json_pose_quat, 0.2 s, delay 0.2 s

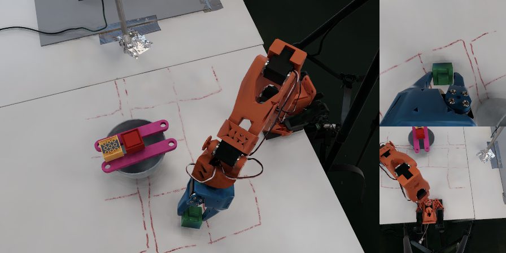R 206 154 36, 35 25 -90, 88 -42 23, 30. Camera 256 298 659, -13 -44 -89, -96 29 0
{"arm": {"position": [0.206, 0.154, 0.036], "rotation": [0.007, -0.812, -0.540, -0.221], "gripper": 0.030}}

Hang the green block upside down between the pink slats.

{"arm": {"position": [0.205, 0.141, 0.037], "rotation": [0.042, -0.832, -0.445, -0.327], "gripper": 0.000}}
